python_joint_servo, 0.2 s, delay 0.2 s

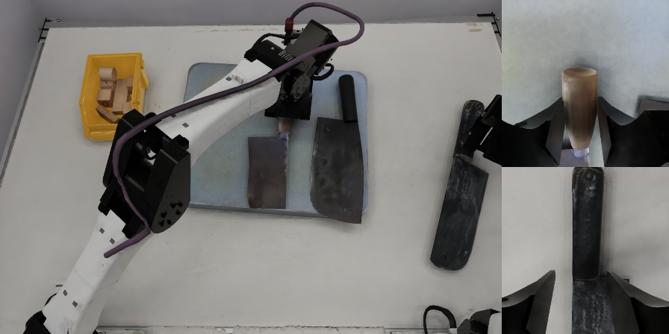R joints -20 91 43 3 -7 14, 368 -406 71, 70 -11 -70, -36 -91 -22, 56. L joints -41 147 134 -49 -17 -27, 456 -45 52, 51 -5 -86, -11 -99 0, 35. Camera 1 8 736, 43 3 -90, 1 -100 -3
right.servo_j([-0.356, 1.582, 0.744, 0.059, -0.121, 0.250])
right.gripper.move(0.056)
left.servo_j([-0.715, 2.573, 2.339, -0.861, -0.291, -0.467])
left.gripper.move(0.035)

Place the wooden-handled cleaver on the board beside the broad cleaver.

right.gripper.move(0.057)
left.servo_j([-0.726, 2.578, 2.335, -0.802, -0.256, -0.462])
left.gripper.move(0.000)
